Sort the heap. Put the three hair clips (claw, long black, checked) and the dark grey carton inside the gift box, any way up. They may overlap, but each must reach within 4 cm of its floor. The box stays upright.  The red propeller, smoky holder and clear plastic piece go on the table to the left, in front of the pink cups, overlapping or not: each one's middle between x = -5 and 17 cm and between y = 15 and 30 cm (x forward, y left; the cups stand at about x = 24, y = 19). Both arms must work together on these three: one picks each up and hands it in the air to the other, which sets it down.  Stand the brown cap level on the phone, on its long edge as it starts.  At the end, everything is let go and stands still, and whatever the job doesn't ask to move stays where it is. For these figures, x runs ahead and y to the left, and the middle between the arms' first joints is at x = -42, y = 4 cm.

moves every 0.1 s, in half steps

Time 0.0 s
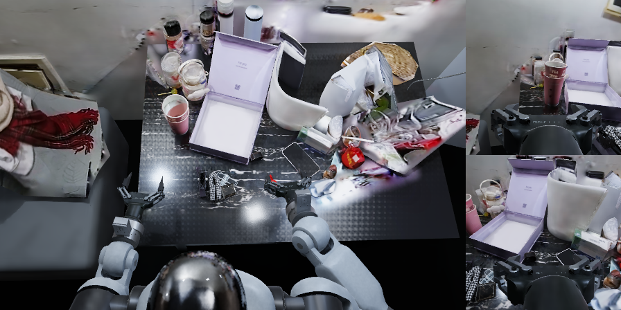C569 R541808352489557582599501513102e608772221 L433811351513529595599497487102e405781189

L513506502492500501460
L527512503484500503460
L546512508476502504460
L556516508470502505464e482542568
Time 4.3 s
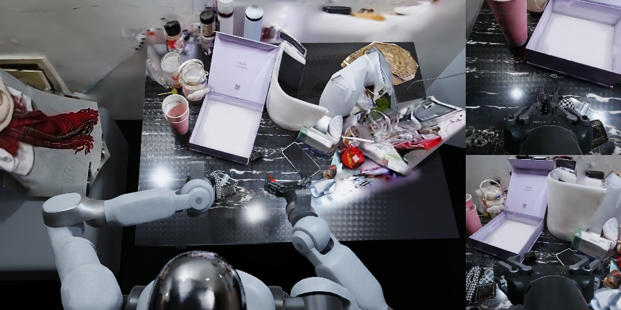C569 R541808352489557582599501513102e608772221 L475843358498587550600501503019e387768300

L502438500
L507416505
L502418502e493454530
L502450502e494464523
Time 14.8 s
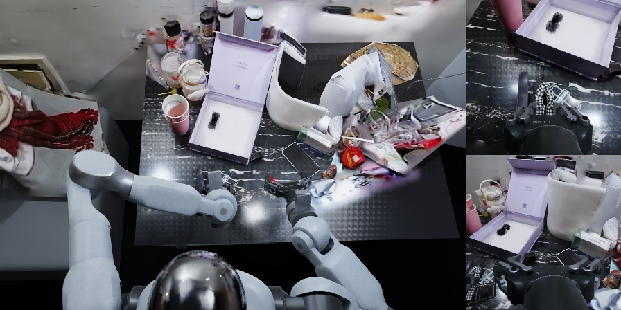C569 R541808352489557582599501513102e608772221 L486844350492587549599500515032e407743324

L498464500
L500442502e500448514
L502430500e503434518
L503434504
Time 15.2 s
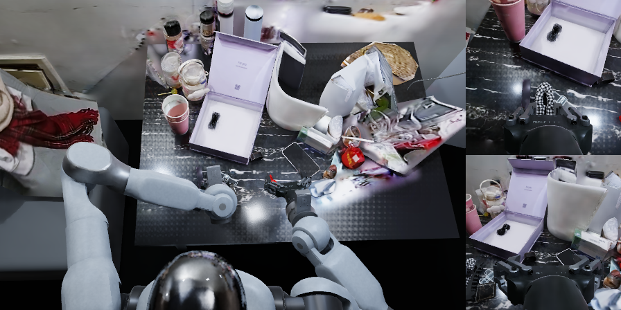C569 R541808352489557582599501513102e608772221 L486833351492587549599500516032e407734326

L502450498
L500474498e505468507
L500490500e507476505
hold
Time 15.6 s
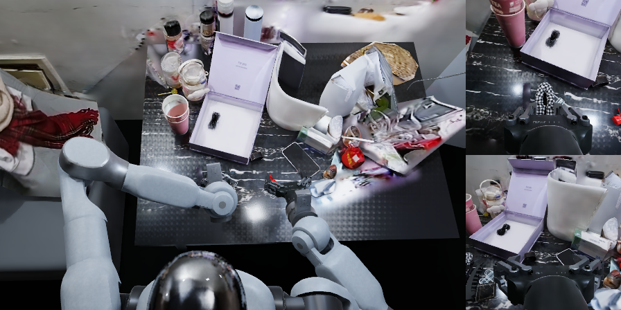C569 R541808352489557582599501513102e608772221 L486828351492587549599500516032e407729327

hold
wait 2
L512498524502506500490
L525496548502512500490
L530496568502514502490
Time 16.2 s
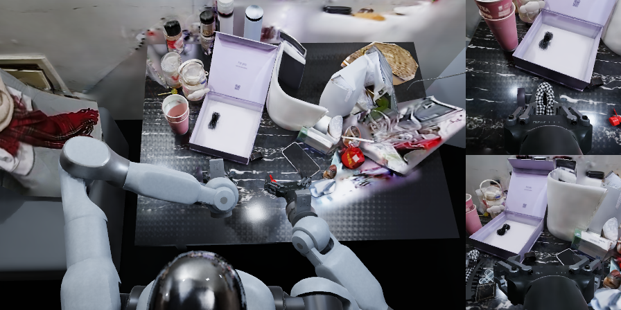C569 R541808352489557582599501513102e608772221 L490828356495587550600500509032e408728327

L531494572502516502490e517474507
L531494574504516499490e516476507
L515494552504508499490
L515498548502508502490
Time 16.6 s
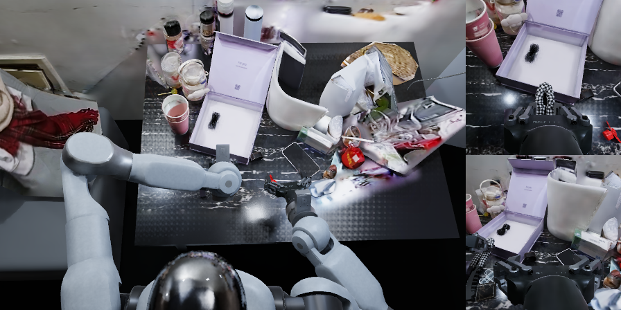C569 R541808352489557582599501513102e608772221 L495827367500586551600500501032e410725328

L529498558502516502490
L531494574504516499490
L516494554504508499490
L515494552502508502490e504514499
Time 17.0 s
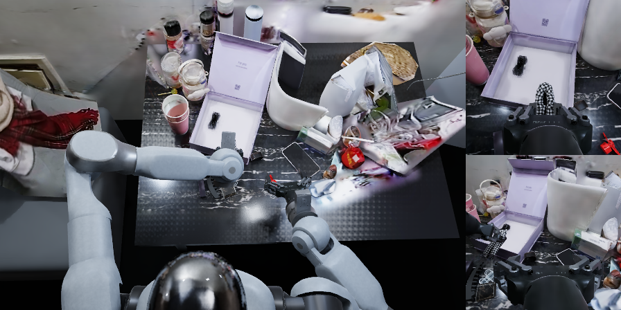C569 R541808352489557582599501513102e608772221 L501827378506585552599500489032e413724329

L529496560502514502490e510520500
L533496573504514497490
L517498550502508500490
L513506549502510502490
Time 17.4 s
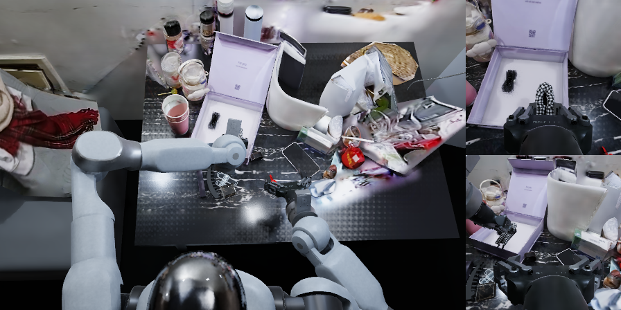C569 R541808352489557582599501513102e608772221 L506827387510585552598500481032e415726329

L526516556502516500490
L524520569502514500490e522532500
L508544545502506502490e517552495
L500566520
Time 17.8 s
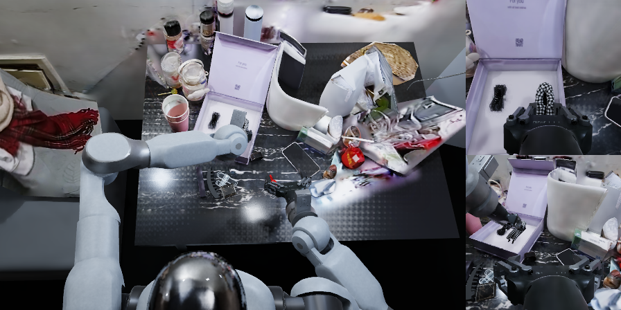C569 R541808352489557582599501513102e608772221 L511833397516584552596500471032e420733329

L498570502
L497558505
L495554507e506552489
L495534505500498500514e500540490
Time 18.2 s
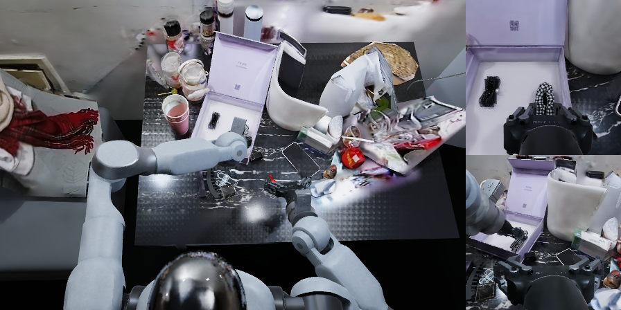C569 R541808352489557582599501513102e608772221 L512844398516584553596501471032e422740328

L494514499498498500514
L497494507500498500512
L497496505
L496500503
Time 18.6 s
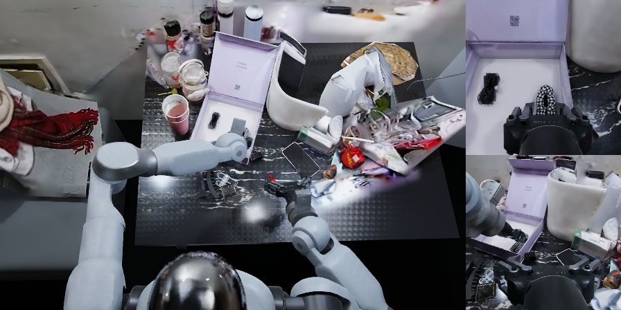C569 R541808352489557582599501513102e608772221 L511846397515584552596500472044e422742328

L496500503
L496500503
L495470495
L491440485
L497422480
L498424476e463486496
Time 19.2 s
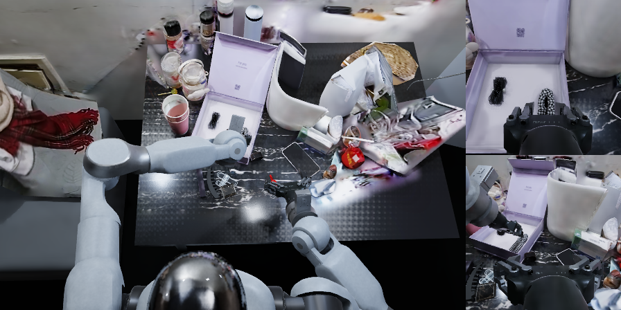C569 R541808352489557582599501513102e608772221 L510834395514584552596501473044e418738328

L501456484e475502494
L503486493
L497504496
hold
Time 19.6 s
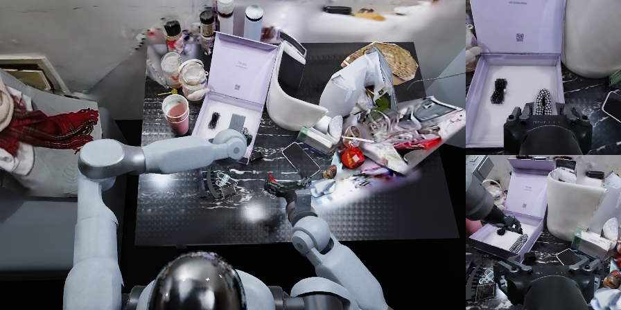C569 R541808352489557582599501513102e608772221 L510831393515584552596500472044e415738327

hold
hold
hold
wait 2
L484498480500496500489
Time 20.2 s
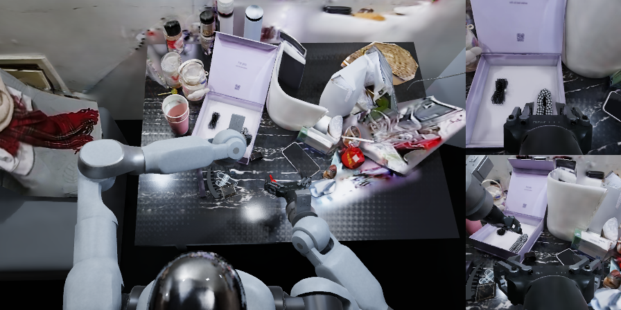C569 R541808352489557582599501513102e608772221 L510831394515584552596500472044e415738327

L467498461500490500489
L462500444498486500491
L464500435496486499500
L466498437498486498500e462522482
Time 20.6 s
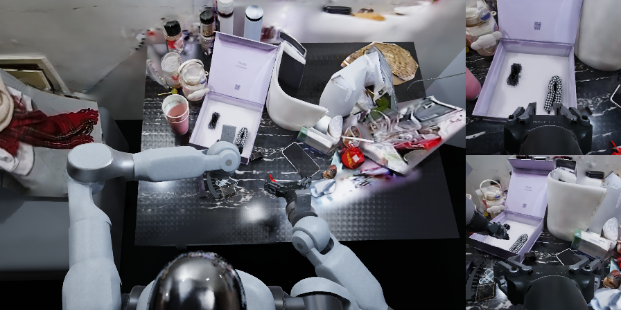C569 R541808352489557582599501513102e608772221 L500831383508584553599501483034e408739325

L461498440498486498500e462522482
L465500437498486498500
L461498442498484498500
L463504440496486499500
